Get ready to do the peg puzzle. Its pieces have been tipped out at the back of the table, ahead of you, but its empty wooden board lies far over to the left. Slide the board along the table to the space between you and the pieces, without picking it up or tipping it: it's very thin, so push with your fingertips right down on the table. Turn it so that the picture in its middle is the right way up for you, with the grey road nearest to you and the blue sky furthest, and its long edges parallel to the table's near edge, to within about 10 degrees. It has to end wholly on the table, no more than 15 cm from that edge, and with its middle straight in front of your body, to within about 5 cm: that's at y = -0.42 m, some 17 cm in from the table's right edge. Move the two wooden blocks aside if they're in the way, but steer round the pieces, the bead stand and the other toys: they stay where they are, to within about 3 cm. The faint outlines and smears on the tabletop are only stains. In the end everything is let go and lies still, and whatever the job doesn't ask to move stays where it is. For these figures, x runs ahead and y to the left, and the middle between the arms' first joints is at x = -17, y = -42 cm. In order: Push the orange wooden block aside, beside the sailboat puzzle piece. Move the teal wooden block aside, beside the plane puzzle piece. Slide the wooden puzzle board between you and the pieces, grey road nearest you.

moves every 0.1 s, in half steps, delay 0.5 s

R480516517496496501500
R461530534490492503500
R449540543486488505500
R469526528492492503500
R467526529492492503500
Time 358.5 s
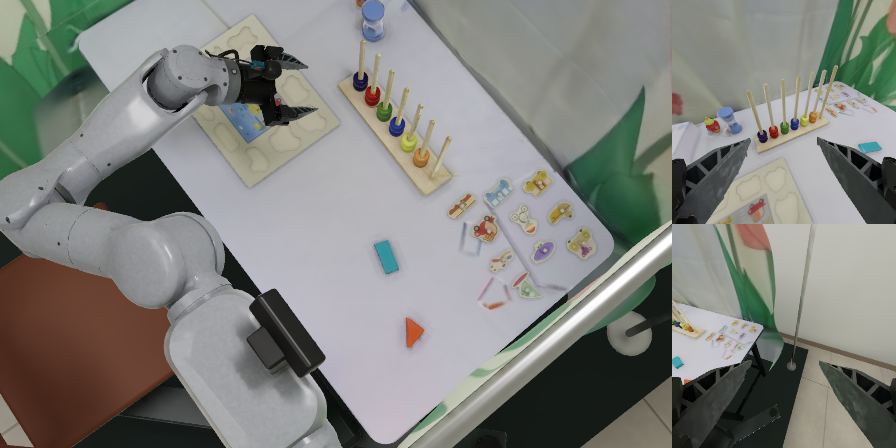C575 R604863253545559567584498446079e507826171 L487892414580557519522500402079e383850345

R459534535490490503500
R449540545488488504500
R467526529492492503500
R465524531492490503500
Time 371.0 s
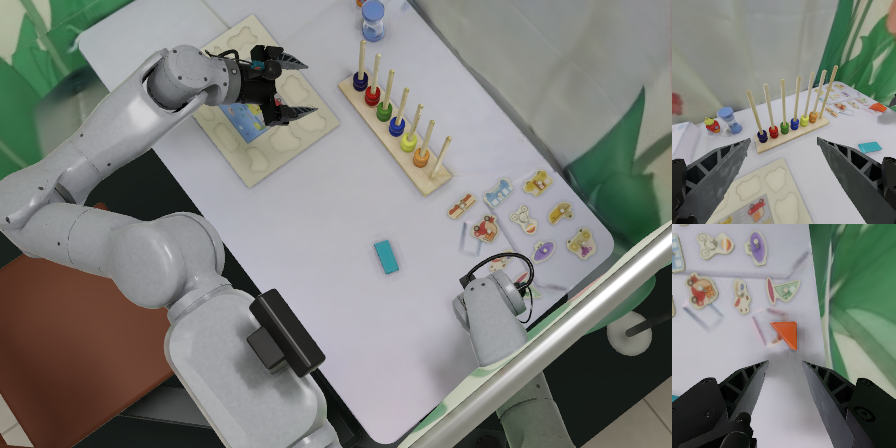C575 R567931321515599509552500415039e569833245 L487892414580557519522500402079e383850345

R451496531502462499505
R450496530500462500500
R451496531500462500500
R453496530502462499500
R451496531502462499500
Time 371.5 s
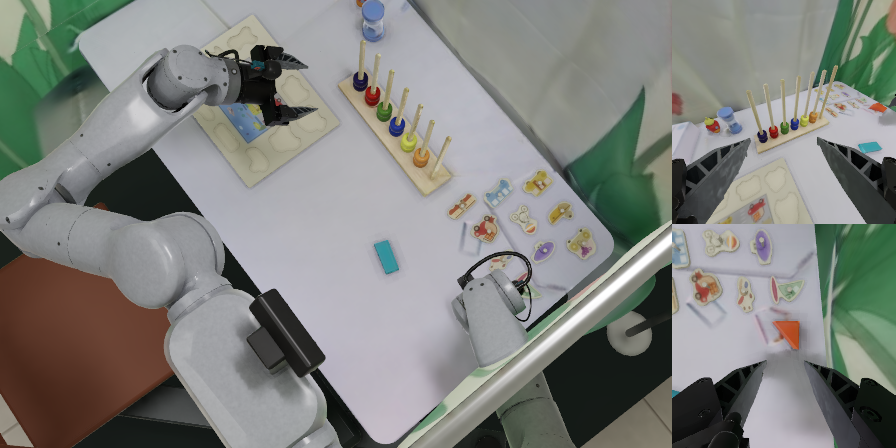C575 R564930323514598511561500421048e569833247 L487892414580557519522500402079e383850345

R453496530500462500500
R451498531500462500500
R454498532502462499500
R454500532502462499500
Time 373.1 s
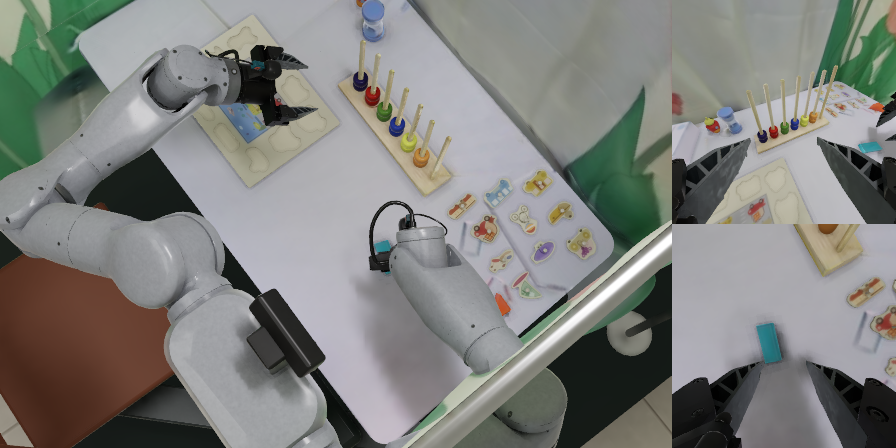C575 R527932347495598520599502515048e563831272 L487892414580557519522500402079e383850345

R489508508500490500500e486480528
R496504511500492497500
R493504508500492497500
R493506508502492499500
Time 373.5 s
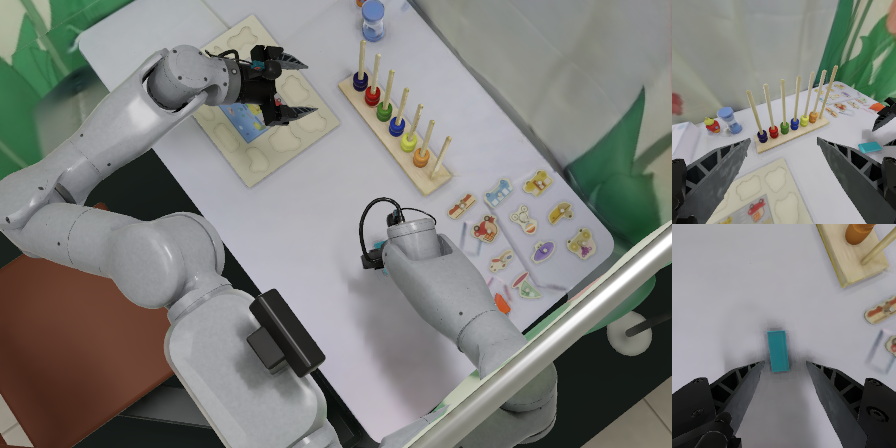C575 R525933350494598520597500525048e560828278 L487892414580557519522500402079e383850345

R492506506500492500500
R495504504e490488517
R497502502e492488513
hold
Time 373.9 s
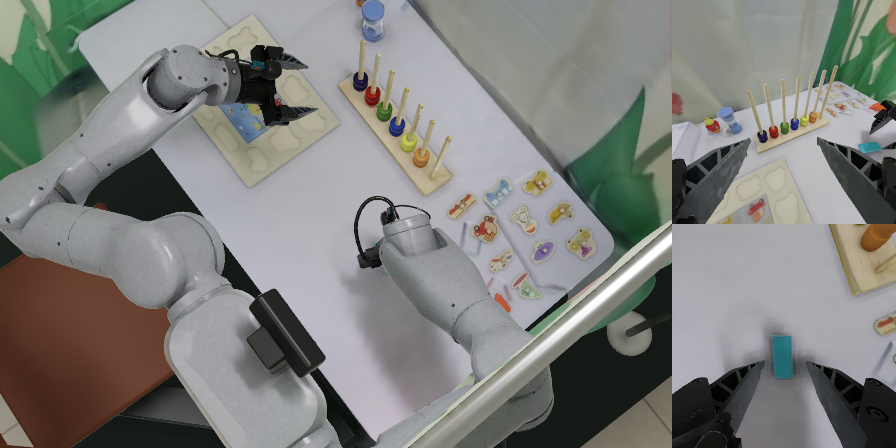C575 R523934351493598520595500531048e558826282 L487892414580557519522500402079e383850345

hold
hold
hold
R500518497500498500495
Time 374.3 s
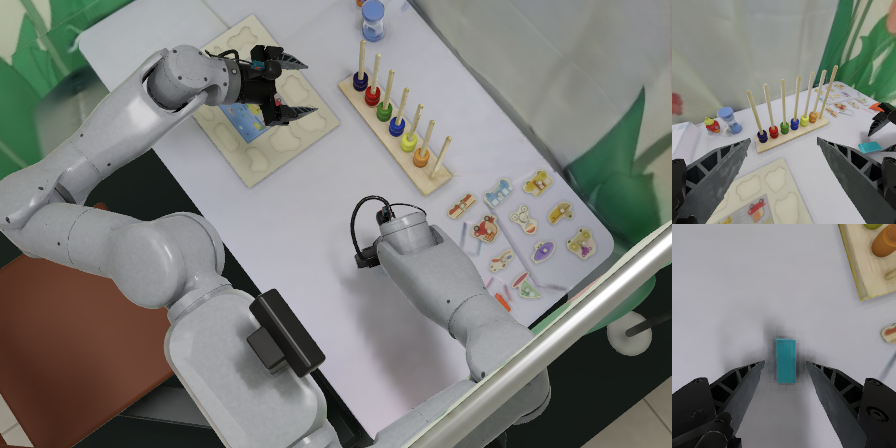C575 R522935352492598519594501534048e557825284 L487892414580557519522500402079e383850345

R499534496500498500495
R498536494500500500493
R495528496500500500495
R496518498
R496512498
R499506498500500500475
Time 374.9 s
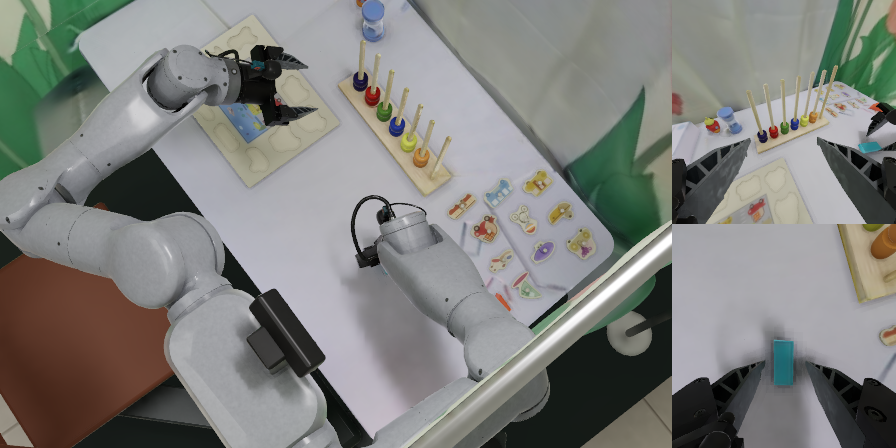C575 R522938352493598520594500535045e556826284 L487892414580557519522500402079e383850345

R499504498500500500475
R499502498500500500487
R499502498498500501490
R499502498498500501490
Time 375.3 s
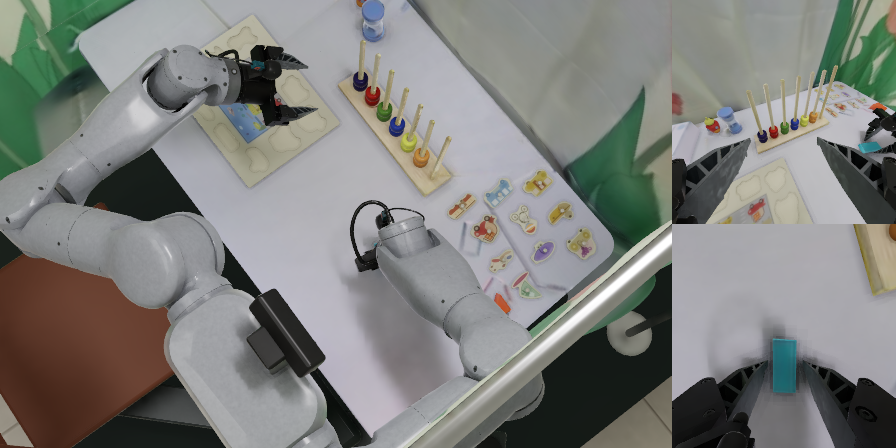C575 R522941352493598520594500535040e555829285 L487892414580557519522500402079e383850345

R499502498500500500490
R499494498
R499486498
R508470497
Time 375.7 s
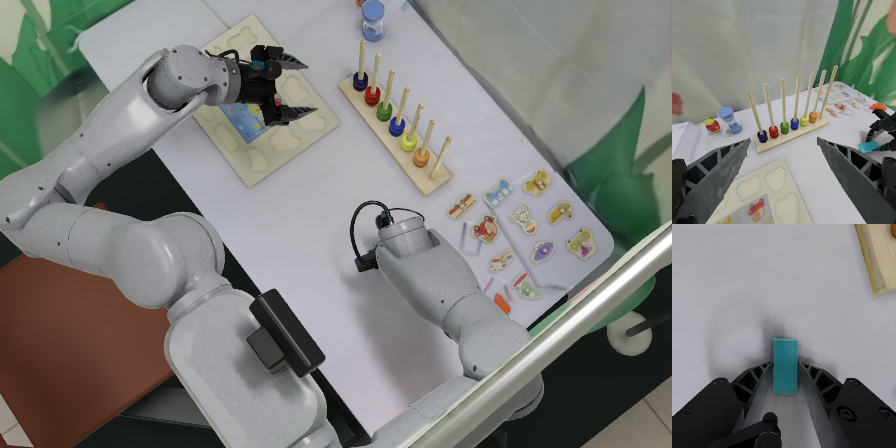C575 R522941352493598520594500535026e555829285 L487892414580557519522500402079e383850345

R519456498
R517468500
R508486501
hold
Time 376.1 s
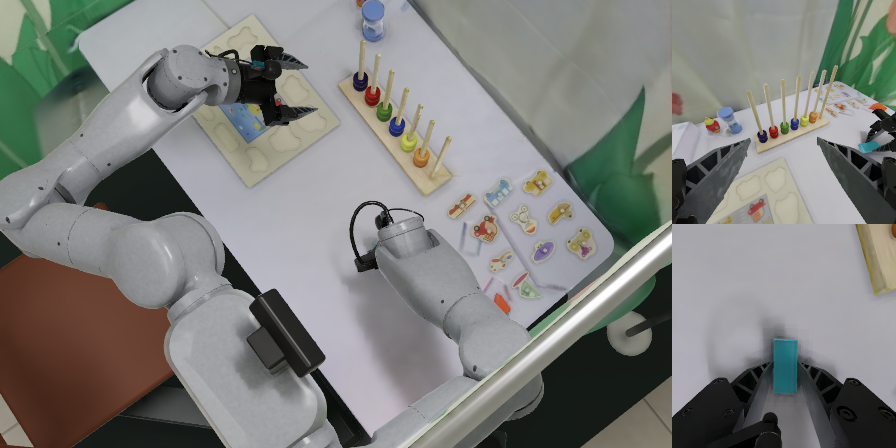C575 R521941351493598519594500535026e556828285 L487892414580557519522500402079e383850345

hold
hold
hold
hold
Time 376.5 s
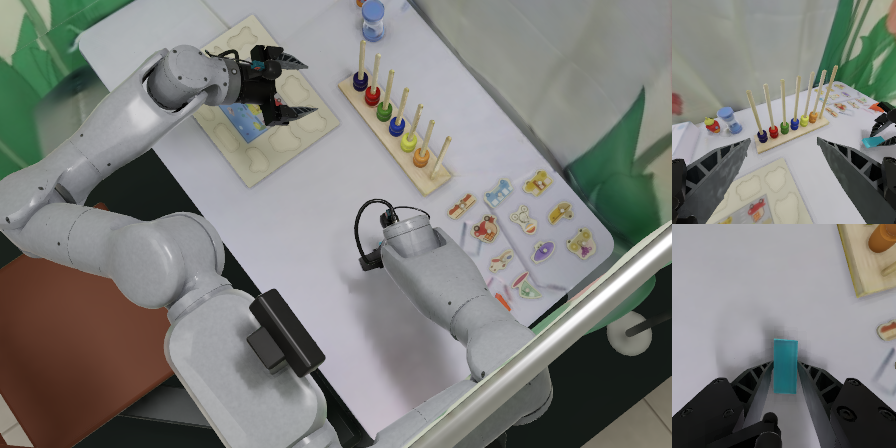C575 R524936351493598520594500535026e558824283 L487892414580557519522500402079e383850345

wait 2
R529498496500494500490
R559496489500490500490
R572498489500492497490
R572498489500492497490
R573496488500490497490
R573496488500492497490
R572500489500492497490
R575502487499490498490
